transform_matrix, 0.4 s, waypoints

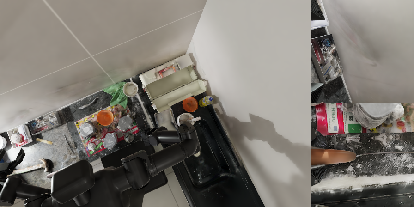R 184 -305 20, 25 0 -97, -1 -100 0, 27. L 375 452 292, 77 -27 -58, -34 -94 -1, 103. Camera 134 -370 1490, 13 -5 -99, -39 -92 0
right matrix: 0.967 -0.010 0.254 0.184 -0.009 -1.000 -0.004 -0.305 0.254 0.002 -0.967 0.020; gripper: 0.027
left matrix: 0.545 -0.343 0.765 0.375 -0.205 -0.939 -0.274 0.452 0.813 -0.008 -0.582 0.292; gripper: 0.103

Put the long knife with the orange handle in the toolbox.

right matrix: 0.955 -0.110 0.275 0.178 -0.113 -0.994 -0.005 -0.320 0.274 -0.026 -0.961 0.115; gripper: 0.001
